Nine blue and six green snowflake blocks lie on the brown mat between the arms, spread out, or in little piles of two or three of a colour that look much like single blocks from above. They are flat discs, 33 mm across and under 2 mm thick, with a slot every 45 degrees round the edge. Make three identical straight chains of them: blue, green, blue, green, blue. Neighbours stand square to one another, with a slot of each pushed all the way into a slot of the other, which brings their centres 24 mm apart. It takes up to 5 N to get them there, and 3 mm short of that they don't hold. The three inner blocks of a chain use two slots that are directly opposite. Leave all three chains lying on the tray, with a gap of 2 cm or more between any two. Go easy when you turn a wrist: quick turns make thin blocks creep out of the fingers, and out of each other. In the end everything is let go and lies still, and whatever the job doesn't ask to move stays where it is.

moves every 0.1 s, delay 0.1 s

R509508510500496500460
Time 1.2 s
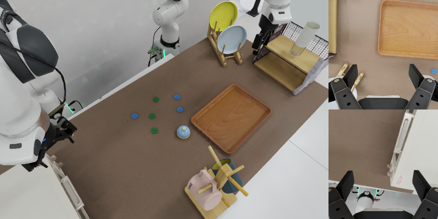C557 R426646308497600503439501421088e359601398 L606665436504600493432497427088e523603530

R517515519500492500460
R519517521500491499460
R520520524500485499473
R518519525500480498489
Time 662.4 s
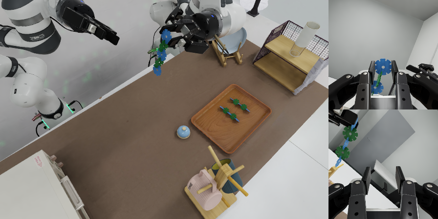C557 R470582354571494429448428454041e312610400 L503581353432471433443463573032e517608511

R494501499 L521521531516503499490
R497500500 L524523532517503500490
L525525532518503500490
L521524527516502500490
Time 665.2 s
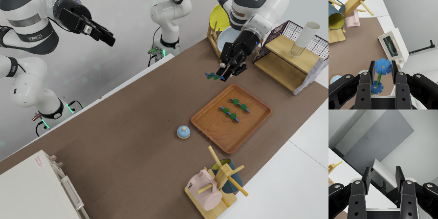C557 R468583353570494429447428455041e310611401 L550640374440544433438421504032e524606519

L524533495516495499490
L526537495517494499490
L523531495515494499490
L525534495515494499490
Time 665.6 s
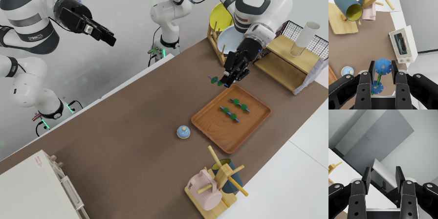C557 R468583353570494429447428455041e311611401 L555650375443553437438422490032e526608515

L527537496516493498490
L523531496514494498490
L524534495515493498490
L525537495516492497490
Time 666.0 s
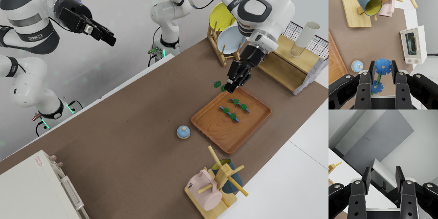C557 R468583353570494429447428455041e311611401 L561659375447562442438425477032e528610512

L522532495514492497490
L522536495515492497490
L522540495516491497490
L519533495513492497490
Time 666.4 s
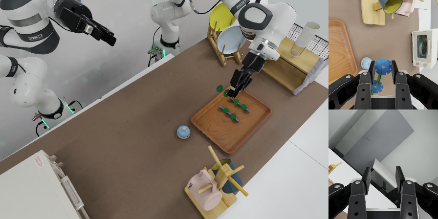C557 R468583353570494429447428455041e311611401 L565669376452570447438430464032e529612509

L519537494514491496490
L518541494515490496490
L515534495513492496490
L515537494514491496490
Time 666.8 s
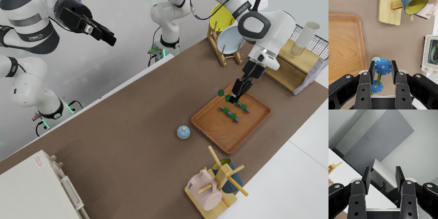C557 R468583353570494429447428455041e311611401 L570679376457577453440437451032e530614505

L516541495515490495490
L515534495513491496490
L513538494514491495490
L514542495515490494490
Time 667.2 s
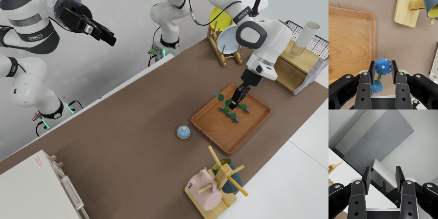C557 R468583353570494429447428455041e311611401 L572689377462584460442445440032e531616501

L512535494512491495490
L511539494513490494490
L511543495514489494490
L510536495512491494490
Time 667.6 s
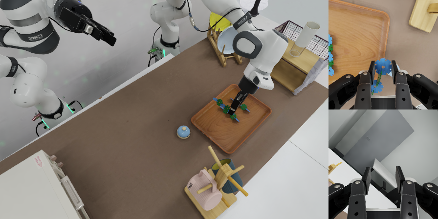C557 R468583353570494429447428455041e311611401 L574700377468589468445455430032e531619497

L509539494513490494490
L509543494514489493490
L509535495512491494490
L508538494509492494490
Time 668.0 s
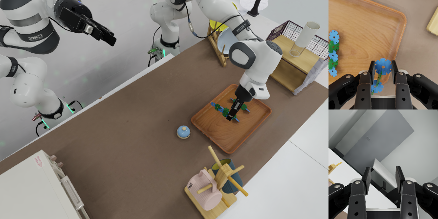C557 R468583353570494429447428455041e311611401 L574711377474594476450466421032e530623493

L509538494507494495490
L509538495507494495490
L508536496505495496490
L508531496504496496490
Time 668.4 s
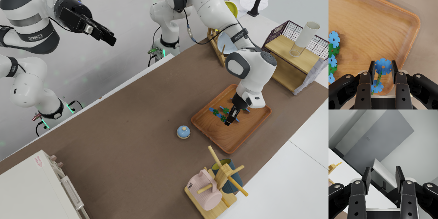C557 R468583353570494429447428455041e311611401 L574721376477595481453472417032e530627489

L507525496503497496490
L506520497502498497490
L505517497502498497490
L504514498502498498490
